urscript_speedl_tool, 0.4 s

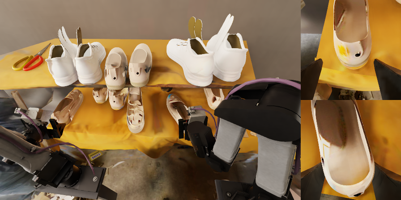R 154 579 335, -6 37 93, 100 -4 8, 69. L -490 556 347, 4 29 96, 99 8 -7, 86. Camera 609, -3 76 65, 100 4 0

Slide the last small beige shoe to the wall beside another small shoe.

speedl(in_tool([0.025, 0.054, 0.119, -0.60, -0.05, 0.17]), a=5) # right
rq_move(165) # right
speedl(in_tool([0.009, -0.009, 0.094, 0.01, 0.03, 0.01]), a=5) # left
rq_move(0) # left
